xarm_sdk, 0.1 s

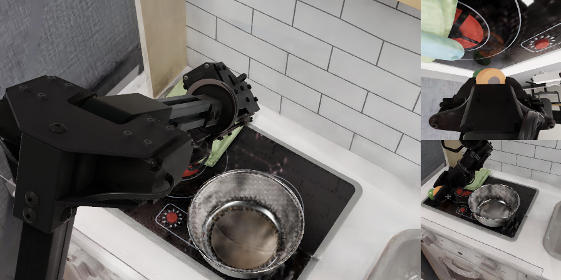R 269 147 37, -51 58 -64, -75 -66 1, 35. Camera 37 -147 582, 47 35 -81, 60 -80 0
arm.set_servo_cartesian([269.4, 146.9, 36.8, 179.5, 50.1, -49.3])
arm.set_gripper_position(594)

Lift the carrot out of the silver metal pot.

arm.set_servo_cartesian([269.9, 147.0, 34.7, 179.2, 50.1, -50.3])
arm.set_gripper_position(0)
